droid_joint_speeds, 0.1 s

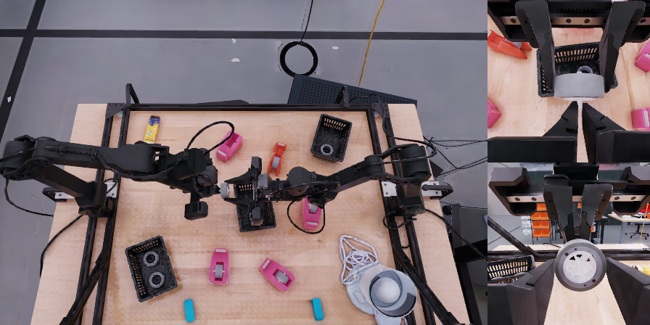R joints 0 114 53 61 0 0, -1 74 178, 1 100 0, 100 -1 0, 41. L joints 0 75 57 -32 0 0, -1 108 181, 0 -64 -77, -100 0 0, 3. Camera -302 61 1060, 40 -3 -92, -1 -100 3

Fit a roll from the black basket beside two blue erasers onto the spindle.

[0.00, 0.00, 0.00, 0.00, 0.00, 0.00, 1.00, 0.00, 0.01, 0.00, 0.00, 0.00, 0.00, 1.00]
